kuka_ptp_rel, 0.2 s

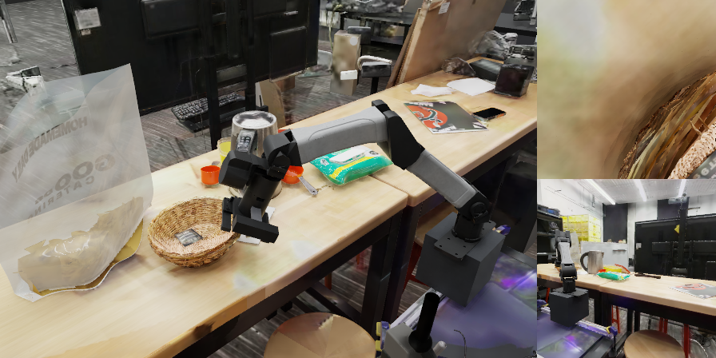R joints 56 141 128 -54 2 -85, 357 448 50, 25 30 -92, 57 72 40, 61. Camera -287 938 679, 63 -58 -52, -68 -73 0

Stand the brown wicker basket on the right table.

PTP_REL {A1 -0.01, A2 0.02, A3 -0.10, A4 0.05, A5 0.00, A6 -0.02}
GRIP(60.2)
